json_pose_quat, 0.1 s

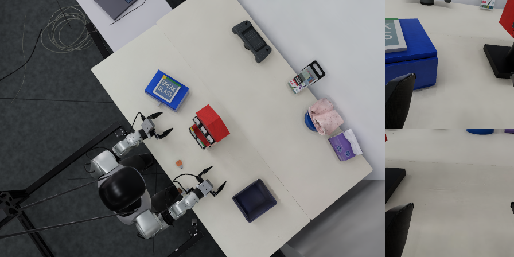R 320 -160 70, 98 9 -19, 10 -100 1, 82. L 279 167 86, 98 -10 -16, -7 -99 15, 82. Camera 229 -99 1504, 9 12 -99, 80 -60 0
{"right": {"position": [0.320, -0.160, 0.070], "rotation": [0.027, -0.770, -0.040, -0.636], "gripper": 0.082}, "left": {"position": [0.279, 0.167, 0.086], "rotation": [0.083, 0.761, 0.022, 0.643], "gripper": 0.082}}

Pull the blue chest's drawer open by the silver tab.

{"left": {"position": [0.278, 0.179, 0.086], "rotation": [0.095, 0.764, 0.032, 0.638], "gripper": 0.042}}
